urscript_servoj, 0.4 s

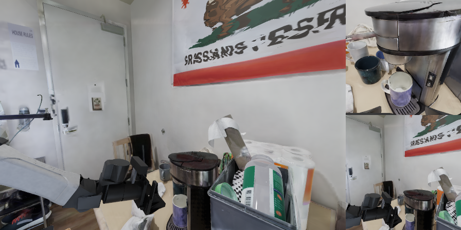R joints -7 104 62 25 -2 -1, 521 -60 183, 95 -8 -29, -8 -100 1, 73. Camera 276 -463 562, 62 77 -13, 78 -63 -1
servoj([-0.1267, 1.8086, 1.0784, 0.4295, -0.0419, -0.0173])
rq_move(3)

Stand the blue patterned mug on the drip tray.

servoj([-0.1271, 1.8059, 1.0686, 0.4093, -0.0442, -0.0115])
rq_move(2)
